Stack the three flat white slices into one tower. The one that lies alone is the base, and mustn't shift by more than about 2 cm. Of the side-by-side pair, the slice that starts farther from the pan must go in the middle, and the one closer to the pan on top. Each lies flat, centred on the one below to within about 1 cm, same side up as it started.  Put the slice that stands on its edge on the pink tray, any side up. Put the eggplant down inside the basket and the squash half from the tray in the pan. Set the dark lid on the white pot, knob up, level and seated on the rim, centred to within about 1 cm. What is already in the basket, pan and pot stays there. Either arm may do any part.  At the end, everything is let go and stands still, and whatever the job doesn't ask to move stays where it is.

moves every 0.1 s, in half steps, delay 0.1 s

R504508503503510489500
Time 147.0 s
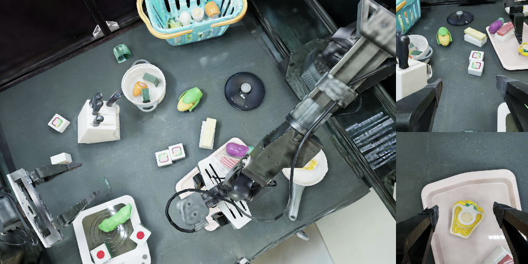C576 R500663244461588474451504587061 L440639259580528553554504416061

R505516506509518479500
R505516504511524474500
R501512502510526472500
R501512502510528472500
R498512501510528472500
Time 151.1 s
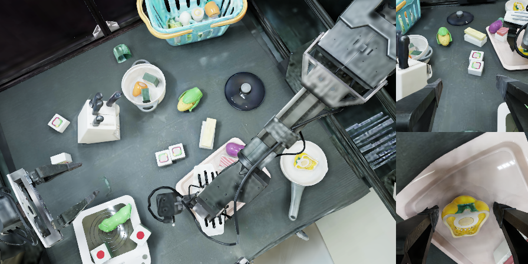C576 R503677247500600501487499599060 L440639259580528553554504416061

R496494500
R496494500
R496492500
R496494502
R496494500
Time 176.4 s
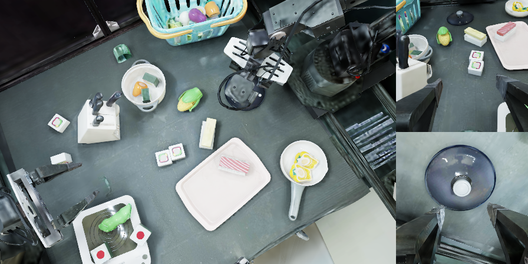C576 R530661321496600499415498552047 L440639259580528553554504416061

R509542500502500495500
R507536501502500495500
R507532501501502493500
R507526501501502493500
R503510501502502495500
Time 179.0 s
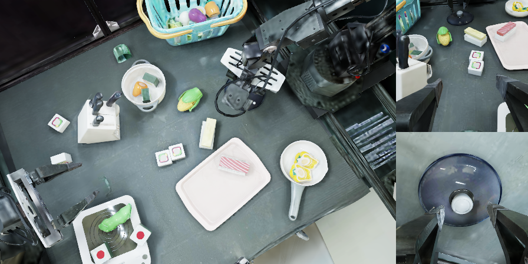C576 R529670321497600499415498552047 L440639259580528553554504416061

R510528502
R508522503
R511518503
R510514502
R511512503501500493500
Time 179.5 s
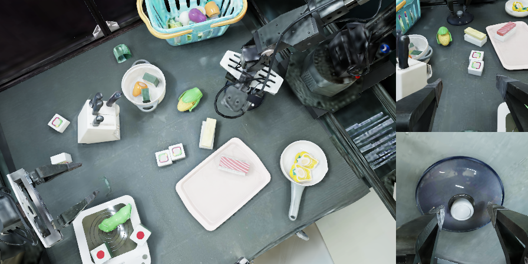C576 R529673321497600499415498552047 L440639259580528553554504416061

R511512503501500493500
R508510503
R508510503
R505508502
R505508502
R505508502
R505508502
R505508502
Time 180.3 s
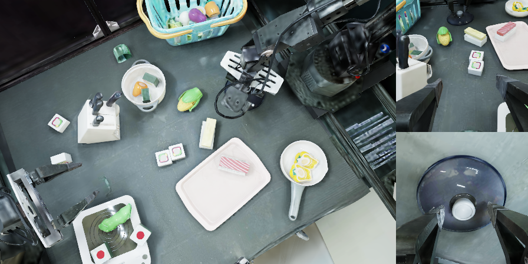C576 R529673321498600499415499552047 L440639259580528553554504416061

R505506502
R503504501
hold
hold
R501502502500500500460
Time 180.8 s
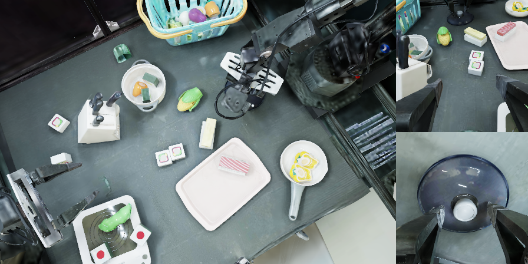C576 R530674321499600499415500552047 L440639259580528553554504416061

R501502502500500500460
R501502502500500500467
R501502502500500500475
R501502502500500500475
R501502502500502500475
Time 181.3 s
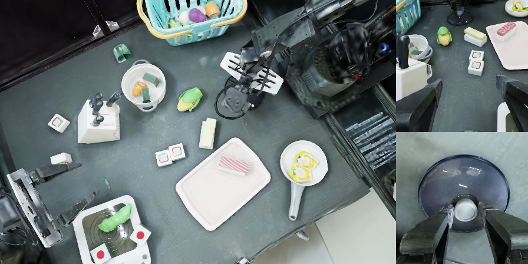C576 R530674321499600499414500552026 L440639259580528553554504416061

R498470501500500500490
R498438501
R464412501499488503490
R430404501499480503490
R415426502499480503490
R412450501499482503490
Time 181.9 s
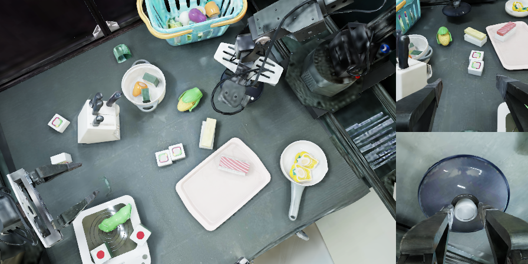C576 R524660321500600499410501544026 L440639259580528553554504416061

R412466501499484503490
R439478500501490502490
R439484500501492502490
R428486500499488503490
R415486502499484503490
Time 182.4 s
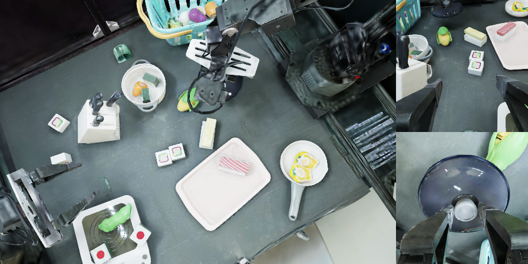C576 R510655321501600499406501534026 L440639259580528553554504416061

R440488502499490503490
R438486503499490503490
R426486501499488503490
R412484501499486503490
R439486500499490503490
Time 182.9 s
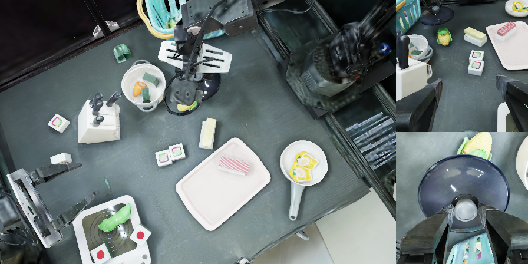C576 R495654321501600499403501523026 L440639259580528553554504416061

R437484501499490503490
R427482502499488503490
R413480503500486504490
R438482503500490504490
R437484501500490504490
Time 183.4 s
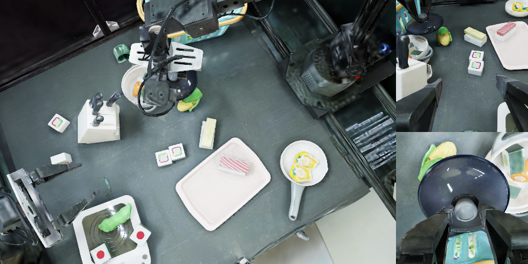C576 R481653321502600499401502513026 L440639259580528553554504416061

R428484502500488504490
R423484504500486504490
R437484506500490504490
R451492506500492504490
R462500504500494504490
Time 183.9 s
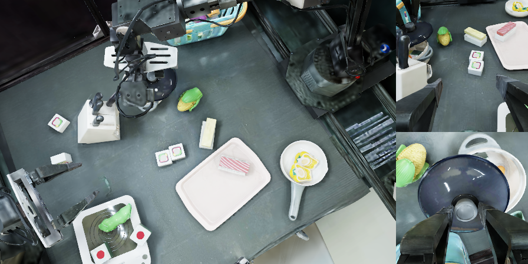C576 R468653321502600499400502504026 L440639259580528553554504416061

R468504503500494504490
R471500504500494504490
R473498505500496504490
R480492504
R485492506
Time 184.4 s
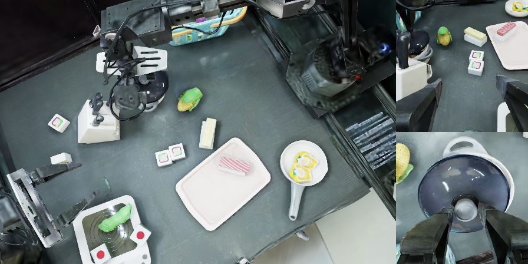C576 R463657321502600499400502500026 L440639259580528553554504416061

R488494504499500507490
R491496505
R495500503
R497498504
R500494504
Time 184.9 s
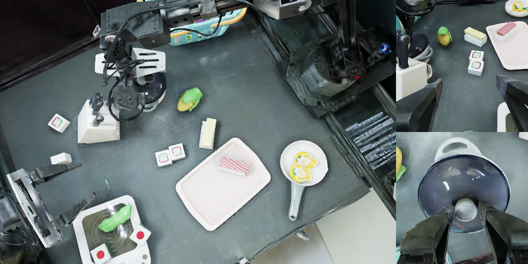C576 R461659321500600499400500499026 L440639259580528553554504416061

R500492504
R499492503
R499492503
R499492503
R499492503
R499492503
R499492503
R499492503
R499492503
R500492504
R500494504
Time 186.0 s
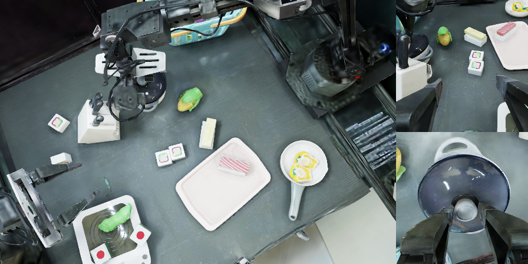C576 R461659321500600499400500499026 L440639259580528553554504416061

R499494503
R499494503
R499494503
R499494503500500500519 L483510507498500517500
R499494503500500500519 L465520514497498533500
R499464503500500500516 L453522522495498541495
R499436498 L452520521492498540495
R512418498 L456518519492500536495
R528410501 L460516519493502533500
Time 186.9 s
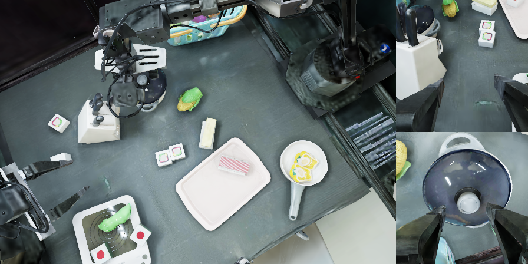C576 R463655322502600499400502500044 L431645262570550551552514416056

R532422501 L470512516493502526500
R552446504 L472510515491500521500
R570466508 L470510516491500521500
R572474507 L470512516491500521500
R574478508 L470512516488502520495
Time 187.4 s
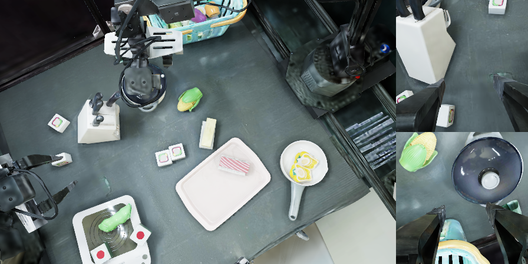C576 R473643323500600499400500500044 L423649264558566547547519414055

R578482506 L470512516485502519495
R574482508 L470512516486500516500
R576484507 L468514517486502516500
R579484508 L464516517483504516500
R562488506 L472512515486500512500
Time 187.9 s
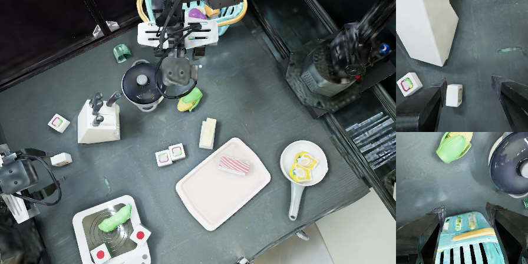C576 R490639326500600499400500500044 L416653267548579538542518411050

R532496501 L468512517482500509495
R511502499 L464516517479504511495
R504502498 L455522522475502509494
L461522521478504505500
L476516515483502502500
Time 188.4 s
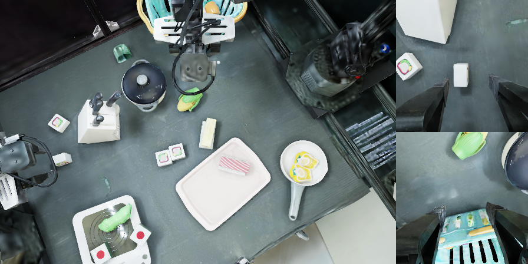C576 R496638327499600499400499500044 L407658270541588524538507408044

L489516510489502501500
L498518505494504501500
L500520504494504501500
L499516507496504500500
L499514507
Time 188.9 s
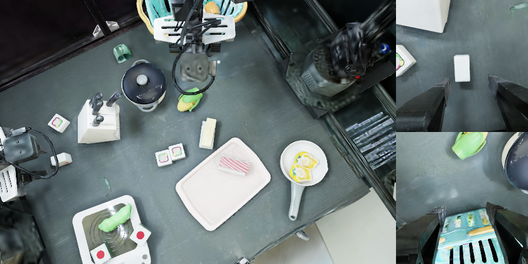C576 R496638327499600499400499500044 L404663270539591515535500406043

L500512509497502499500
L501506506
L503496505
L504484512
L505486509
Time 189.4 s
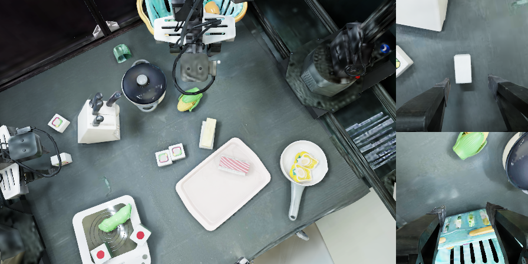C576 R496638327500600499400500500044 L404665271539591512534498406043

L504490507
L503492505
L503492505
L502492504
L502492504
L503492505
L503492505
L503492505
L503492505
L503492505
L502494504
L501496502
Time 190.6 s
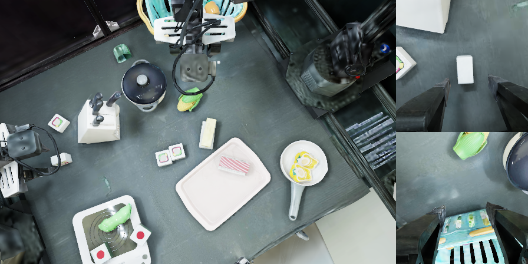C576 R496638327500600499400500500044 L404664272539591512534498406043

hold
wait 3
L505520504
L507540510
L510550506
L510548497
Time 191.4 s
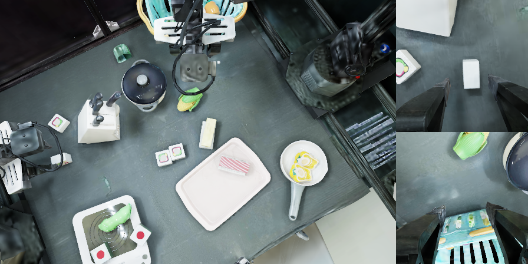C576 R496638327500600499400500500044 L405667274540591515535500406043

L511540490
L508532489
L505524488
L504518486
L502514487
